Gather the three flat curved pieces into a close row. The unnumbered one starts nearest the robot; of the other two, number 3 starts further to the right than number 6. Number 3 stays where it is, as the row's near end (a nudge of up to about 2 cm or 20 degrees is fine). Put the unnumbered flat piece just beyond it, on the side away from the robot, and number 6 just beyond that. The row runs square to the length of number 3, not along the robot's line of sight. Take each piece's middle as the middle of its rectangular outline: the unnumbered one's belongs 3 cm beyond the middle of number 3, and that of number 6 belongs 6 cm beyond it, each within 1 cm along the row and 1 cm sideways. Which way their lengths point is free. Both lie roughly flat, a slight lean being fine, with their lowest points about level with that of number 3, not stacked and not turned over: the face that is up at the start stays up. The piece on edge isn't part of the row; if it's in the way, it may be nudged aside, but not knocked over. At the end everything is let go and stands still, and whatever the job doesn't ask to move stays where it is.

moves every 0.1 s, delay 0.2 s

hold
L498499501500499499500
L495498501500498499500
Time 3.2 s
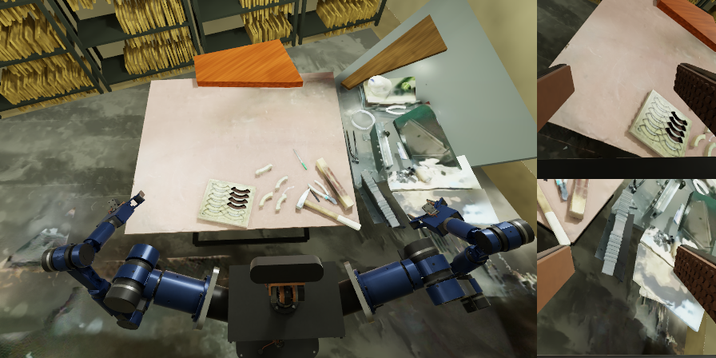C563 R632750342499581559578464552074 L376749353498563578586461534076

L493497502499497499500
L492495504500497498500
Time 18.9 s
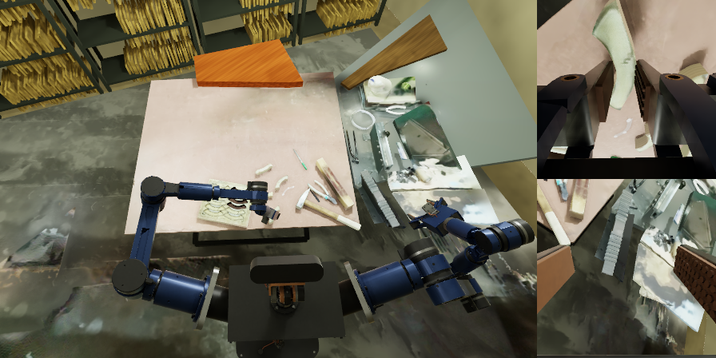C563 R632750342499581559578464552074 L504825366517594529411501546018

L500490501
L500494501
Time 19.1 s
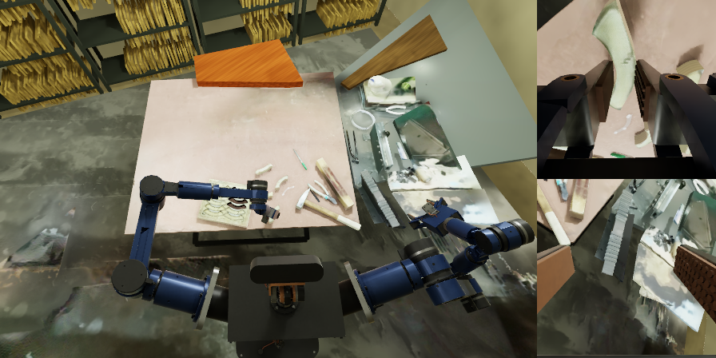C563 R632750342499581559578464552074 L504823366517594529411501546018

L501498500
hold
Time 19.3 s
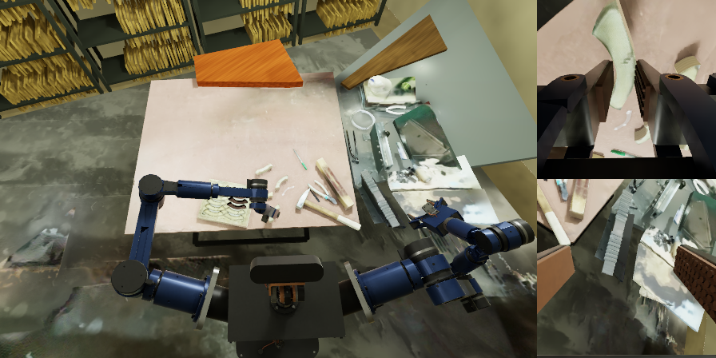C563 R632750342499581559578464552074 L504821366517594529411501546018

hold
L500500503
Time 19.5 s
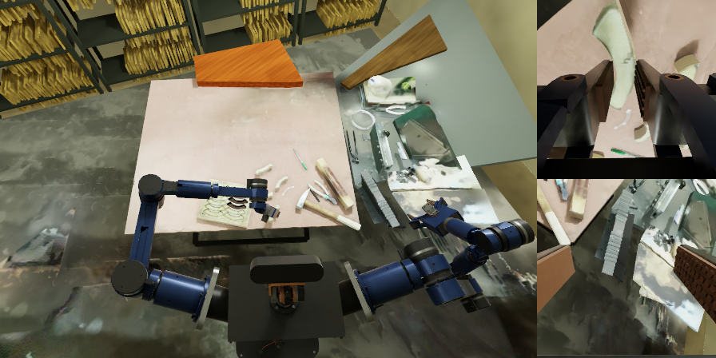C563 R632750342499581559578464552074 L504821366517594529411501546018

L502501512500501501490
L505502523499502502490
L508502532498503502490
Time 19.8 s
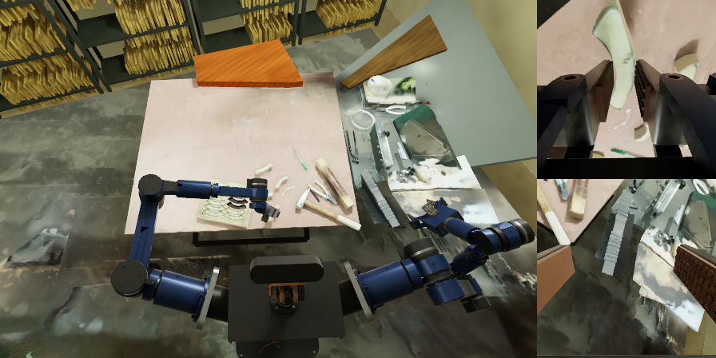C563 R632750342499581559578464552074 L504821366517594529411501546018

L509502541498503501490
L507501546499503501490
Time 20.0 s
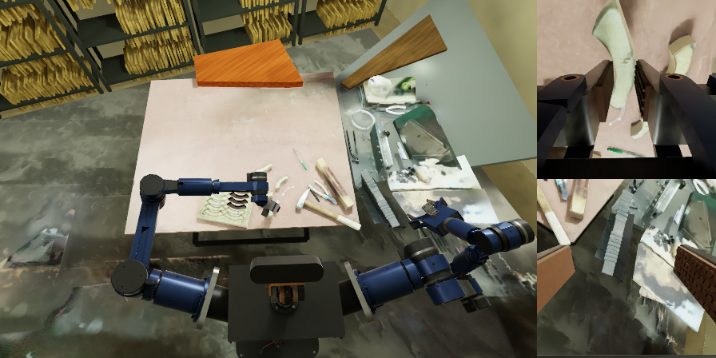C563 R632750342499581559578464552074 L504821372515594529412500548018

L506500550500504500490
L505498550500505499490
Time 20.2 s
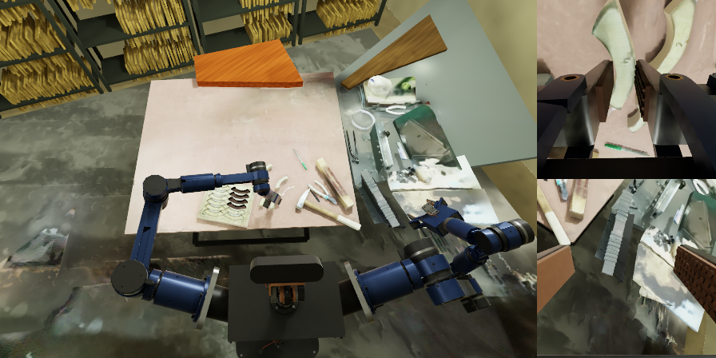C563 R632750342499581559578464552074 L506821384515595527414499551018

L502497550500503499490
L500496546501503499490
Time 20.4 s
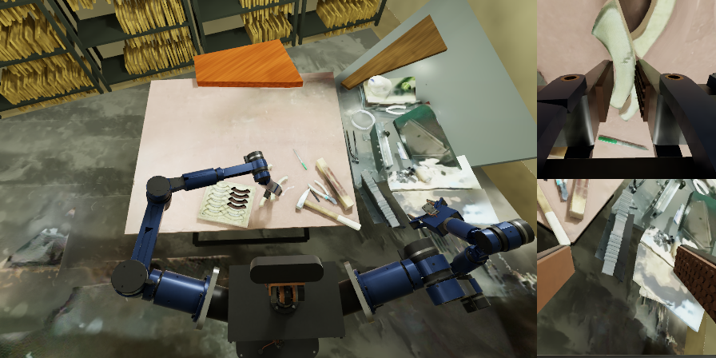C563 R632750342499581559578464552074 L507821392516595527416499554018

L499496539502503499490
L498496530
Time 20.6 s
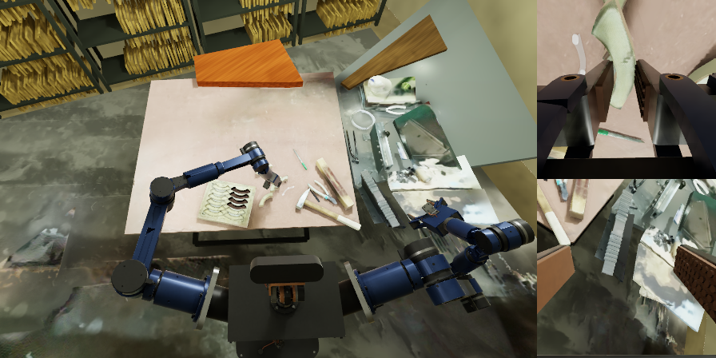C563 R632750342499581559578464552074 L506820406518595526418500557018

L499498517500501499490
L500499506
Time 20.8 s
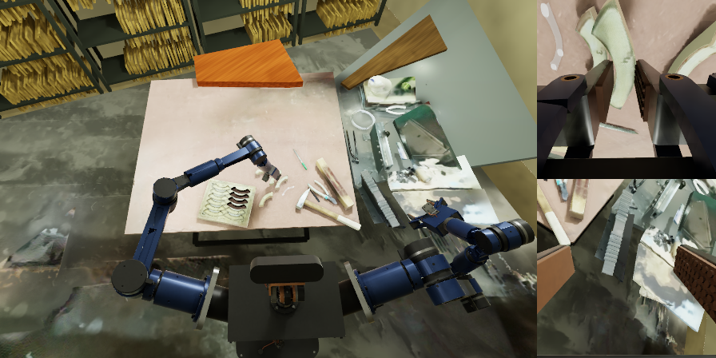C563 R632750342499581559578464552074 L506819414519594527419499558018

hold
hold
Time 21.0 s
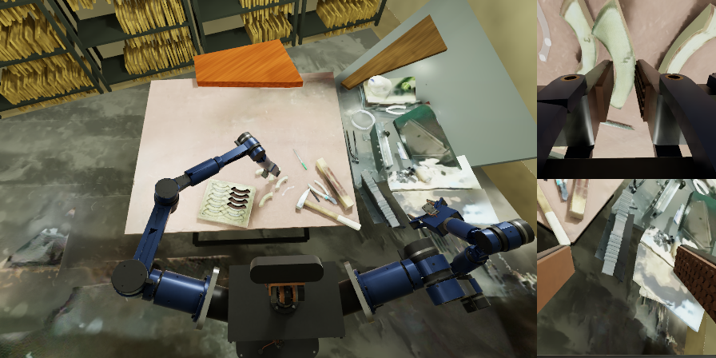C563 R632750342499581559578464552074 L505818416520594527419500559018

hold
hold
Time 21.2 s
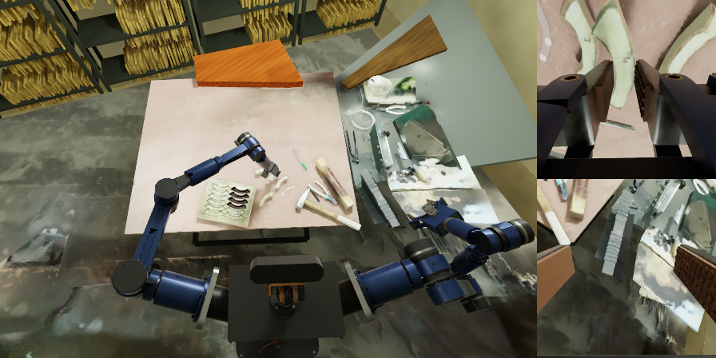C563 R632750342499581559578464552074 L505818416520594527419500559018

L500505500
L501510499
L500512498
L500512498501500500490
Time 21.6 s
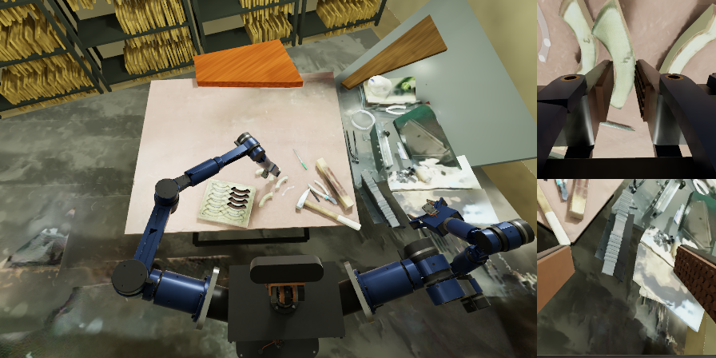C563 R632750342499581559578464552074 L506819416520594527419500559018

L500511500
L500511499
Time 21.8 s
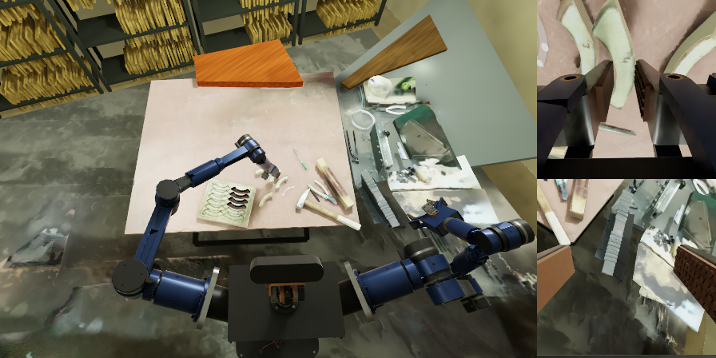C563 R632750342499581559578464552074 L506821416520594527419500559018

L501511499
L501511499
